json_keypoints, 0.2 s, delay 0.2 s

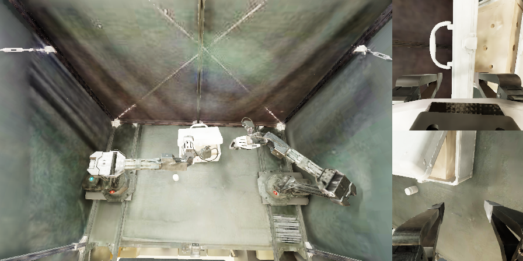R 178 -204 229, 14 47 -87, 16 -88 -44, 55. L 200 43 243, 76 -11 -63, -64 -9 -76, 53. Camera -175 8 1137, 44 0 -90, 2 -100 1
{"right": {"points": [162.0, -260.0, 333.9, 172.1, -171.3, 245.4, 184.4, -237.1, 212.3]}, "left": {"points": [107.9, 56.0, 319.5, 176.3, 39.6, 215.6, 223.1, 45.9, 271.0]}}

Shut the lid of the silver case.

{"right": {"points": [162.0, -260.1, 333.8, 172.1, -171.4, 245.4, 184.4, -237.1, 212.3]}, "left": {"points": [65.1, 51.3, 252.3, 154.2, 39.1, 165.0, 187.8, 42.2, 228.7]}}
